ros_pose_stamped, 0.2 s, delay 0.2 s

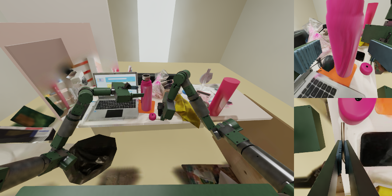R 562 -105 24, 1 17 -98, 100 -9 0, 5. L 654 46 170, 41 -87 -25, -90 -43 0, 86. Base. Head 0 38. Camera 129 2 515, 80 -1 -60, -1 -100 1
right_pose: {position: {x: 0.5619, y: -0.1054, z: 0.0239}, orientation: {x: -0.735, y: -0.673, z: -0.064, w: 0.060}}
right_gripper: {position: 0.0049}
left_pose: {position: {x: 0.6539, y: 0.0462, z: 0.1702}, orientation: {x: 0.668, y: -0.426, z: 0.516, w: 0.326}}
left_gripper: {position: 0.0859}
base: {forward: 0.0000, left: 0.0000, turn_left: 0.000}
head: {pan: 0.000, tilt: 0.664}

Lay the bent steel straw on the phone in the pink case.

right_pose: {position: {x: 0.5973, y: -0.1124, z: 0.0495}, orientation: {x: -0.801, y: -0.592, z: -0.065, w: 0.053}}
right_gripper: {position: 0.0000}
left_pose: {position: {x: 0.6539, y: 0.0464, z: 0.1704}, orientation: {x: 0.668, y: -0.426, z: 0.516, w: 0.326}}
base: {forward: -0.0003, left: 0.0000, turn_left: 0.000}
head: {pan: 0.000, tilt: 0.662}
